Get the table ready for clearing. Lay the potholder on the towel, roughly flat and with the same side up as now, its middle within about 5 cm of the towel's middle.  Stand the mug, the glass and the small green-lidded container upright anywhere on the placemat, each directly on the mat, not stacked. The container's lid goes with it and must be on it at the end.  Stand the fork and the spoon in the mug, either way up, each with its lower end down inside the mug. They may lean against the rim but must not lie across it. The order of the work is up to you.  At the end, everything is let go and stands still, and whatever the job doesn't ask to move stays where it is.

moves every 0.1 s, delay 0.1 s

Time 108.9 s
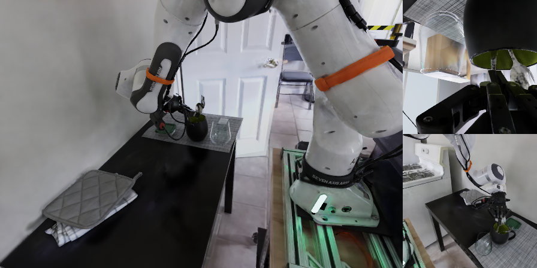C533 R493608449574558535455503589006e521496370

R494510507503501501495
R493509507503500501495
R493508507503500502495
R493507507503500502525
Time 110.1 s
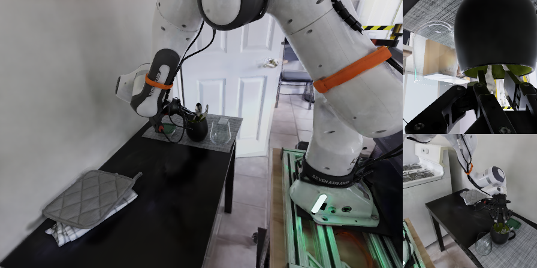C533 R492611451573557536456500590030e519499370

R501499499
R501499499
R501499498
R501499498
R501499498
R501499498
R501499499
R501499499
R502499499
R502500499
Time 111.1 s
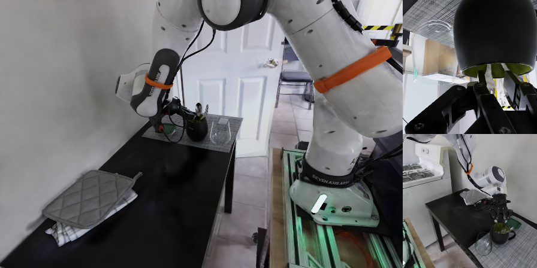C533 R492611451573557537456500590030e519499370

R502500499
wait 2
R493494496
R486488492
R478481488
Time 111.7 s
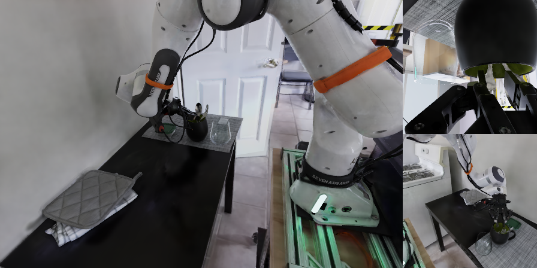C533 R491610451573557537455500589030e519499369

R473475486
R472469485
R473466486
R477464488498501498500
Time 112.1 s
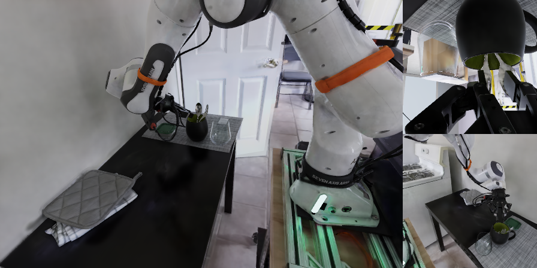C533 R483603447572558538455497589030e519497367

R480462490498501497500
R485463492498501497500
R488465493497501497500
R493475495497501498500
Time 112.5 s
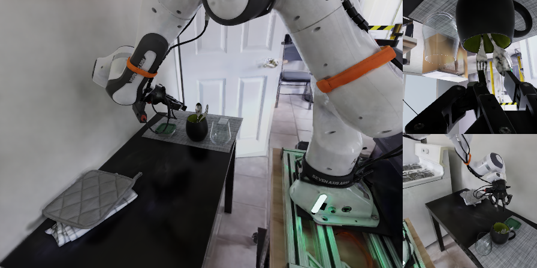C533 R478593445572558538455497589030e520496366

R496485496497501498500
R498493497498501498500
R500496497498501497500
R500497497498501497500
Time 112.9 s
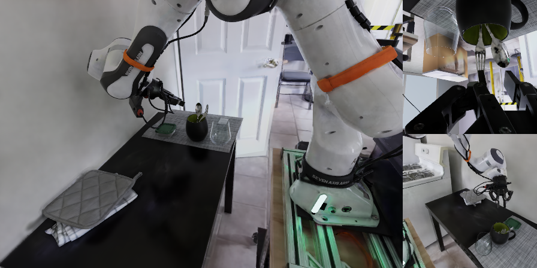C533 R477590445572558538455497589030e520495365

R499497497498501497500
R498498498
R497500499
R498502501
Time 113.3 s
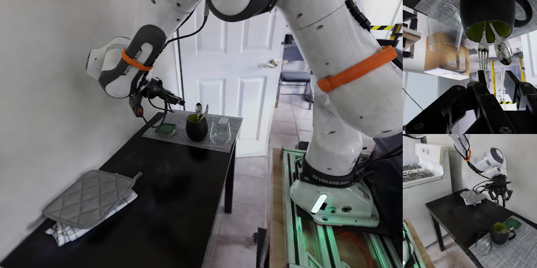C533 R478588443573557537455500589030e520496366

R499503503
R499503503
R499502502
hold
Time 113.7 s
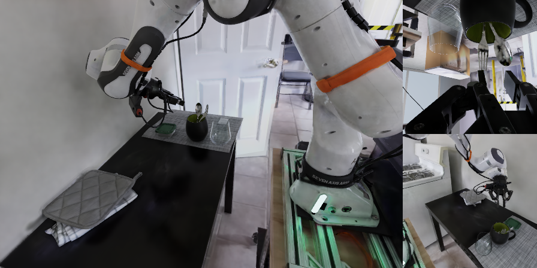C533 R477589444574557536456500590030e520497366

hold
hold
hold
hold
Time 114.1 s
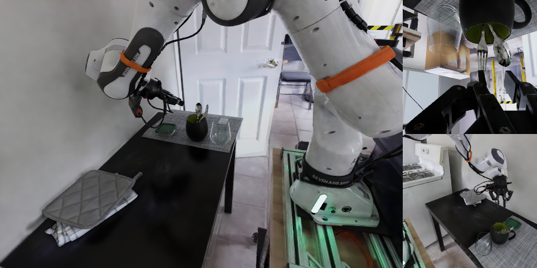C533 R477589444574557536456500590030e519497366

hold
hold
hold
hold
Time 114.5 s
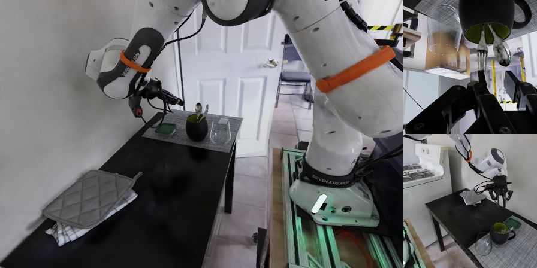C533 R477589444574557536456500590030e519497366

hold
hold
hold
hold
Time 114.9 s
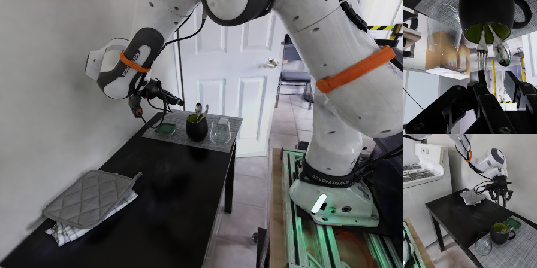C533 R477589444574557536456500590030e519497366

hold
hold
hold
hold
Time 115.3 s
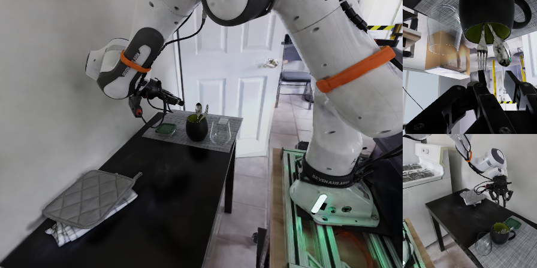C533 R477589444574557536456500590030e519497366

done
